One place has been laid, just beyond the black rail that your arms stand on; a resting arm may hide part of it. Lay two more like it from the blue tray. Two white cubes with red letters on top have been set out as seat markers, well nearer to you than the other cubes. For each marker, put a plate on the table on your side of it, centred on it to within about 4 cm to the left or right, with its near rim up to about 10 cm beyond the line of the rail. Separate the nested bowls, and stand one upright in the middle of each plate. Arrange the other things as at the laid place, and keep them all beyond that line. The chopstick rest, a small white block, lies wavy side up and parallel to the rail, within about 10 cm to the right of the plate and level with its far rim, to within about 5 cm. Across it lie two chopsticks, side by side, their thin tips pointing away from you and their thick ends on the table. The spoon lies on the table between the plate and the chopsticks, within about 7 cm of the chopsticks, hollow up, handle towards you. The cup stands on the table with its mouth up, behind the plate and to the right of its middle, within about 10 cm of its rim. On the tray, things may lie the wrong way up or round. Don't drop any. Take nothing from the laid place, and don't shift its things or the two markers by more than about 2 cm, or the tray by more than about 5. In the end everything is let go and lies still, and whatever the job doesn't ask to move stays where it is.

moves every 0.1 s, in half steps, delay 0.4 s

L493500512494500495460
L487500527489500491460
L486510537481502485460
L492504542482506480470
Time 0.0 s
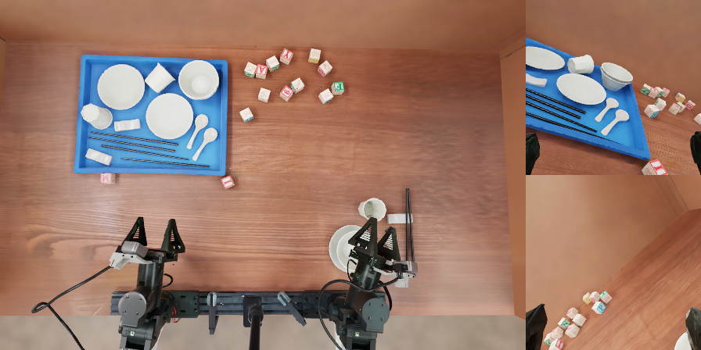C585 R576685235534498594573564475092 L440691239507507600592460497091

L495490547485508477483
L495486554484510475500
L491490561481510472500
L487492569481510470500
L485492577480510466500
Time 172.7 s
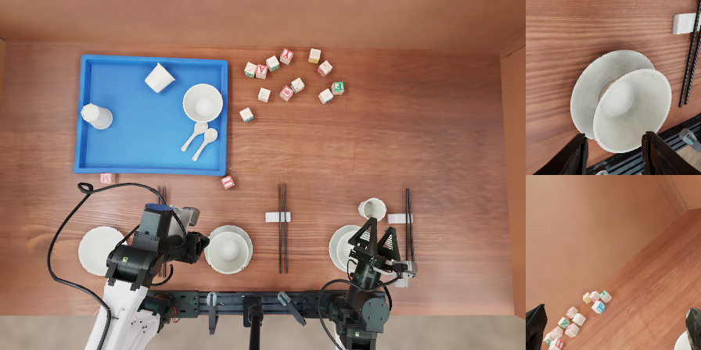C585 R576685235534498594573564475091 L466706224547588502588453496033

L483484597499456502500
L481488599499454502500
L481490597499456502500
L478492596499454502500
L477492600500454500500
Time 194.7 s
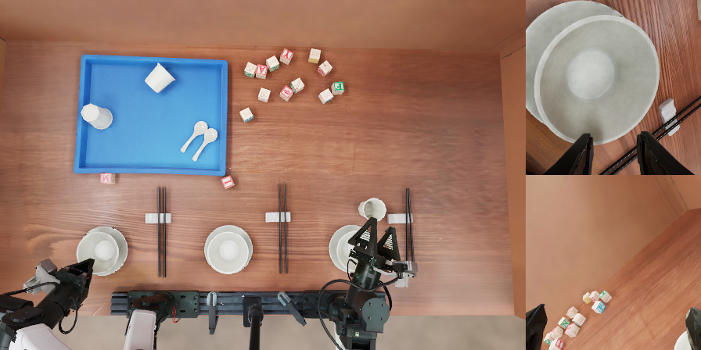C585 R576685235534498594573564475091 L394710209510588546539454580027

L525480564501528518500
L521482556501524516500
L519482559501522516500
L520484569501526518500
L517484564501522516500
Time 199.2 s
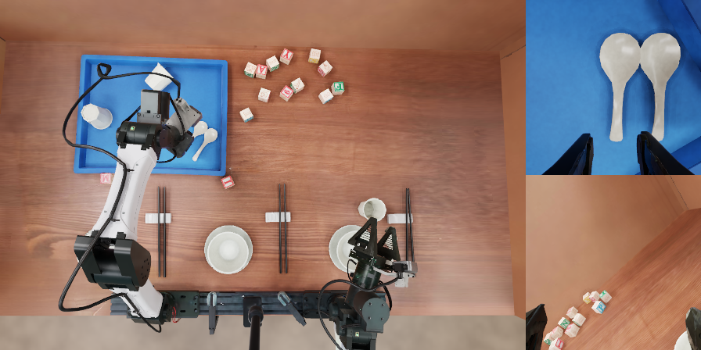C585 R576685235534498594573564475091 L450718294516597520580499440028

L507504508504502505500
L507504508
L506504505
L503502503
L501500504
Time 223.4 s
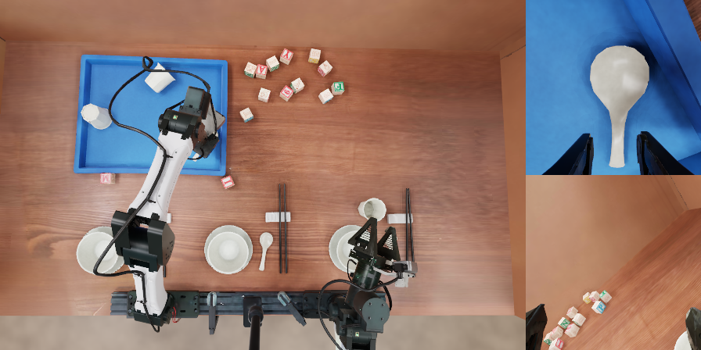C585 R576685235534498594573564475091 L461728291501600504582501443027

L496530487490500503500
L494530487490500503500
L495530489492500502500
L495526489492500502500
L495518491494500502500
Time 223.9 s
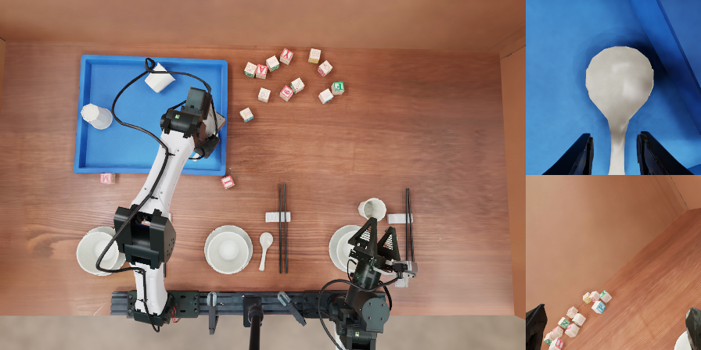C585 R576685235534498594573564475091 L461730291501600502582500443027

L496512493
L496508495
L496506495
L498506494
L498504494
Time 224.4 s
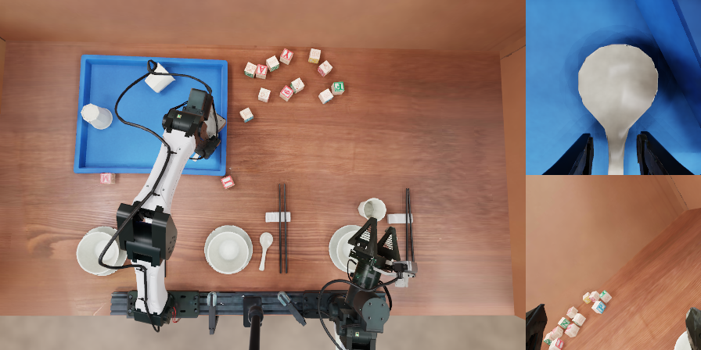C585 R576685235534498594573564475091 L461733290500600500582500443027

L499504496
hold
hold
hold
hold
L500500500500500500472
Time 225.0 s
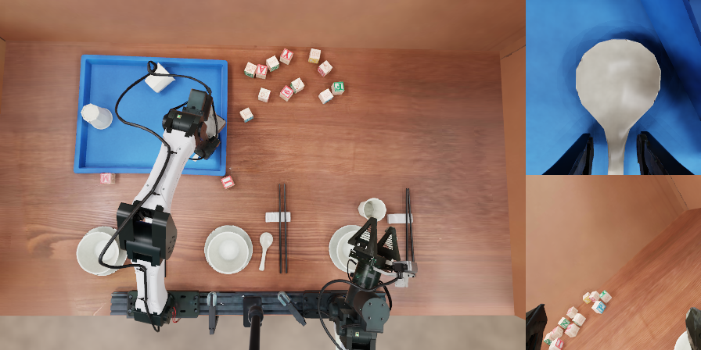C585 R576685235534498594573564475091 L461734290500600499582499443027

L500500500500500500472
L500500500500500500487
L500498500500500500487
L500500500500500500487
L502484508504500499490
L503468518508500498490
L504452520510500497490
L505436526512500497490
L505432515508500498490
L502434506504500499490
L502446508
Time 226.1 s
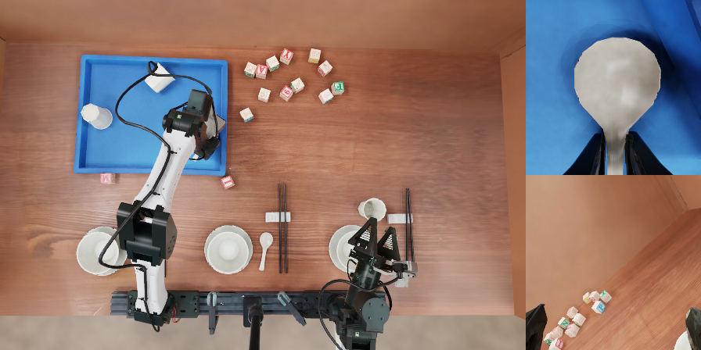C585 R576685235534498594573564475091 L461734289500600498582499443013

L503454518510500497490
L504460522512500497490
L504462520512500497490
L506464519512500497490
L504464520512500497490
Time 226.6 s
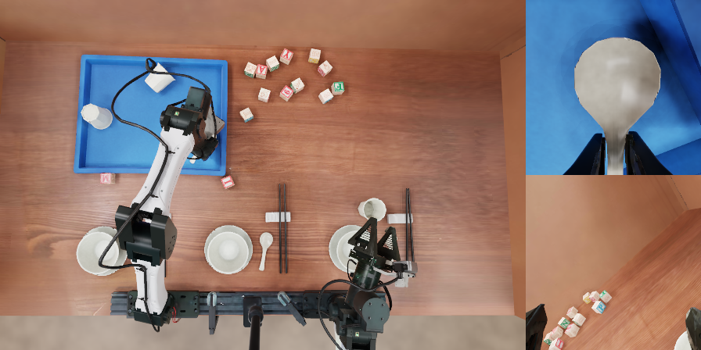C585 R576685235534498594573564475091 L460729287499600494582497443013

L505466517510500497490
L503472512508500498490
L502478508506500498490
L501482504
L501484504
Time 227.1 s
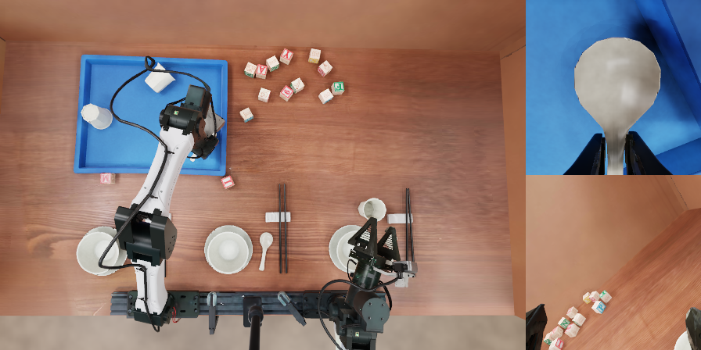C585 R576685235534498594573564475091 L460728289500600496582498443013

L501484504
L501490502
hold
hold
hold
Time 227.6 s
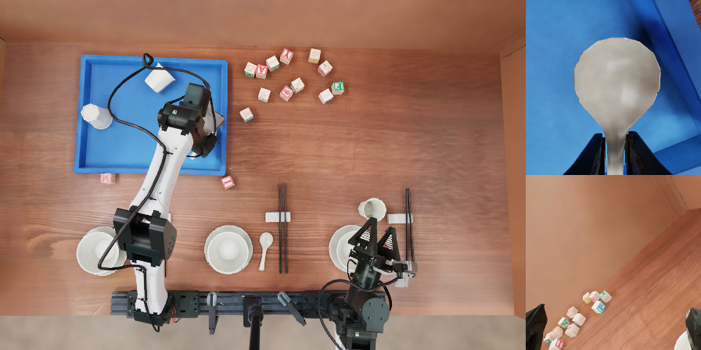C585 R576685235534498594573564475091 L461725290500600498582499443013

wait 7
L501478496
L500454494
L489450476500494500490
L479456458502488499490
L472472441498486501490
L468488432496482501490
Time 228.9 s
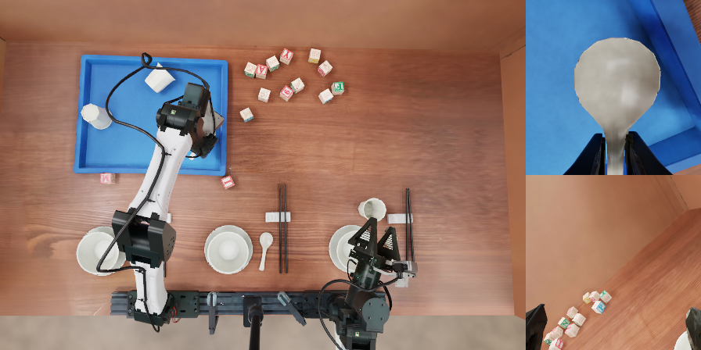C585 R576685235534498594573564475091 L460723289500600497582498443013

L465504425496480501490
L464508419494480502490
L464506419496480501490
L462506420496480501490
L461510416496480501490
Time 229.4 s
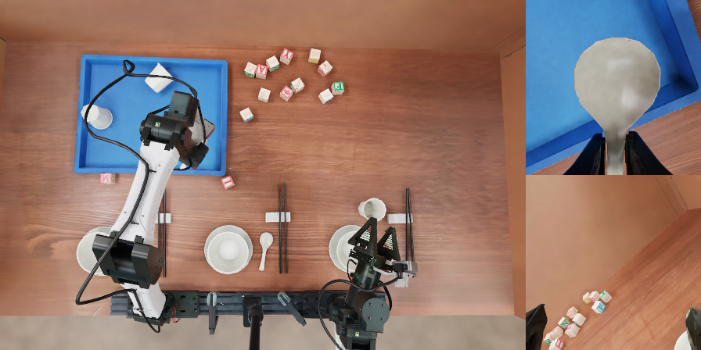C585 R576685235534498594573564475091 L455714279500600498585499447013

L471512438496482501490
L473514437496482501490
L469518430496482501490
L463518415494480502490
L471514438496484501490
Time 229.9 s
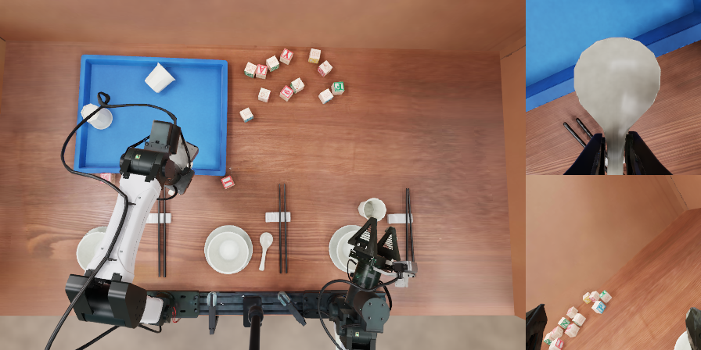C585 R576685235534498594573564475091 L447712263500600497590499457013

L473514437496484501490
L469518430496482501490
L463520417494480500490
L471516438496484501490
L473518437494486502490
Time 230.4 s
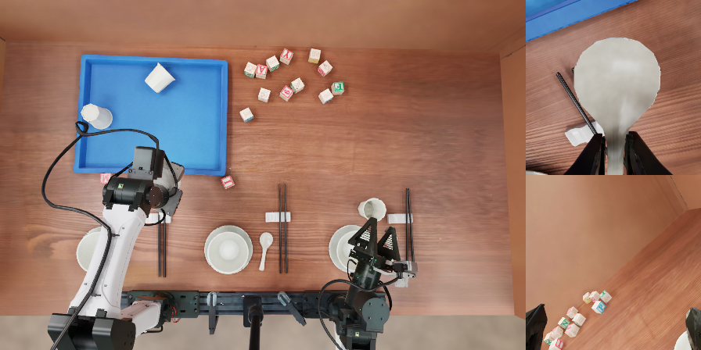C585 R576685235534498594573564475091 L441712250501600498594499466013

L471522429494484500490
L463522417494482500490
L473518435494486500490
L476522434494488500490
L474530424492488500490
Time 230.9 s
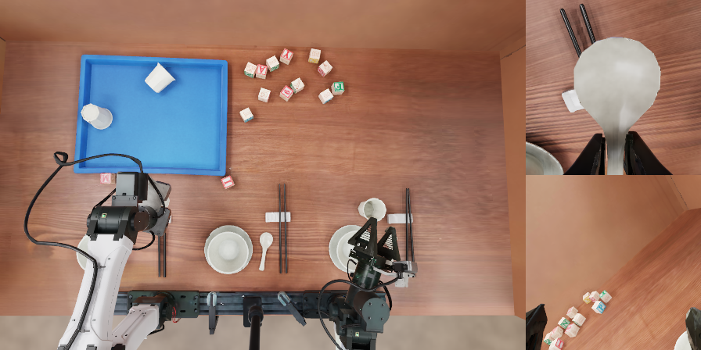C585 R576685235534498594573564475091 L434712237501600498597499476013

L468532411491486498490
L476526432491492498490
L479538435491494498490
L478552431489492499490
L476562419489488497490
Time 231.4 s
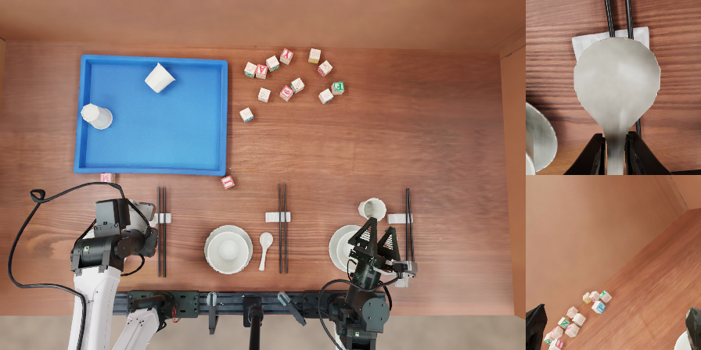C585 R576685235534498594573564475091 L427713224501600501599499489013

L484546444491494498490
L494556460491498496490
L500566471489500497490
L504574465486498494490
L507568467484500494490
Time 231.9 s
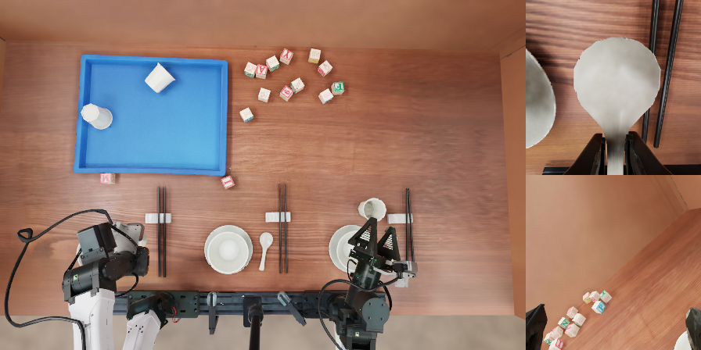C585 R576685235534498594573564475091 L421719211502600499600498499013

L509558472486500496490
L512550476486502496490
L509544474486500496490
L507532481489500497490
L504524486493500498490
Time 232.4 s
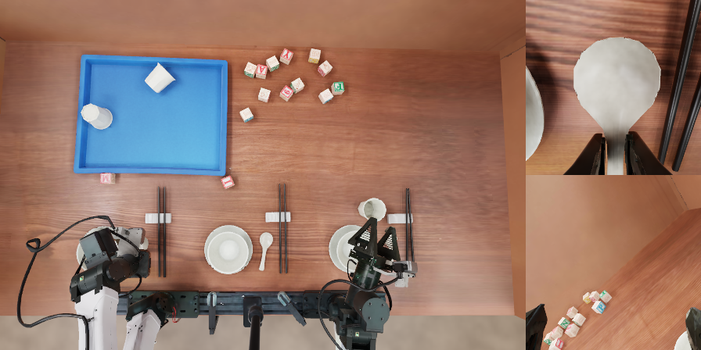C585 R576685235534498594573564475091 L419729208501600500600499501013

L500520494496500499490
L500518494496500499490
L500518494496500499490
L504518491494500500490
L504518486491500498490
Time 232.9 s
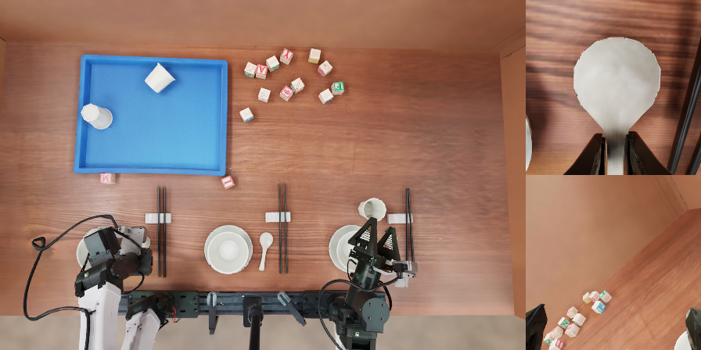C585 R576685235534498594573564475091 L419733209501600501600499501013

L508520483491500496490
L508518483491500496490
L508518483491502496490
L508518483491502496490
L506516486491500498490
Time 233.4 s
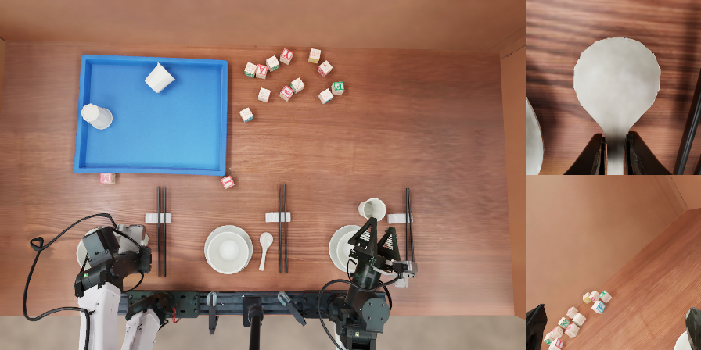C585 R576685235534498594573564475091 L418733211500600503600500502013

L504510491
L500506494
L499504496
hold
hold
hold
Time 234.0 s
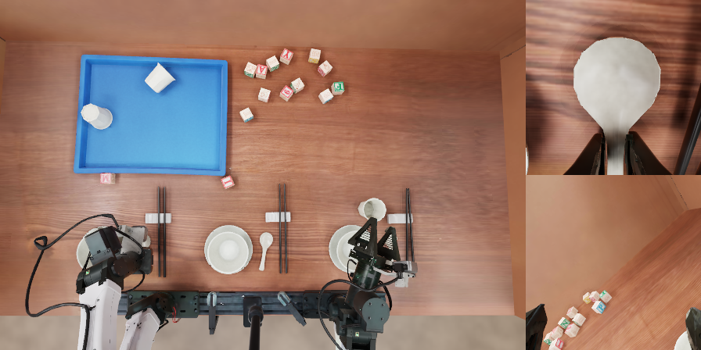C585 R576685235534498594573564475091 L419735209501600500600499501013

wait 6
L501502498500502500517
L501502498500502500517
L501500498500502500513
hold
hold
hold
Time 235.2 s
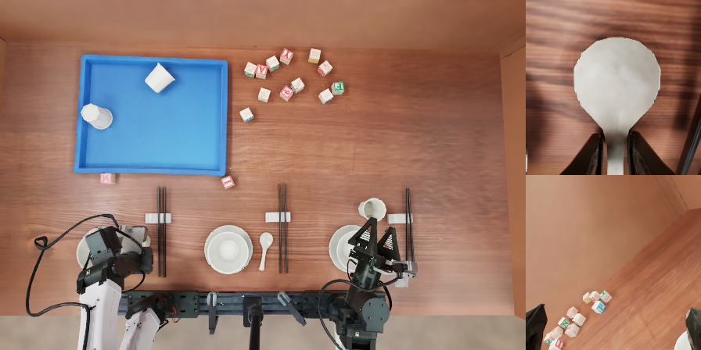C585 R576685235534498594573564475091 L419735209502600500600498502022

L492488509503500503500
L487474520508500506500
L486452523510502507500
L485428527513502509500
L485392540523508506500
L485370548528512504500
L491372578533522499500
L499386604535528492500
L508414612532528489500
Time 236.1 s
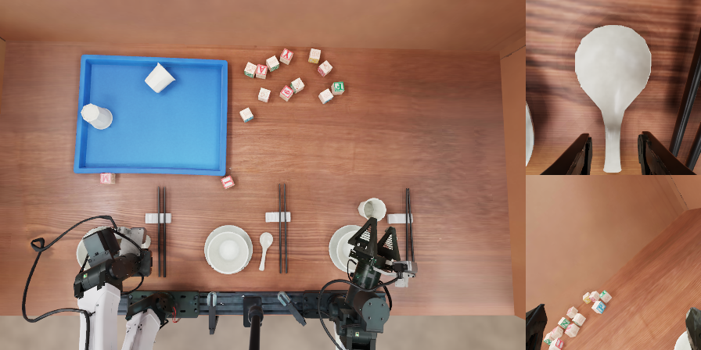C585 R576685235534498594573564475091 L419730208501600500600499502029

L515438608530528487500
L517450601528526488500
L512456578524520491500
L514458581524518491500
L512460592526520490500
